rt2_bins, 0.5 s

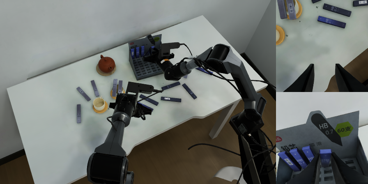R 522 -118 105, 96 -7 -28, -14 -97 -22, 17. L 225 146 166, 29 -22 -93, -61 -79 -1, 31. Camera -250 365 1123, 48 -25 -84, -46 -89 0

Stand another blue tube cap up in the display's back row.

0 128 128 124 121 141 130 249 128 128 128 128 128 128 176
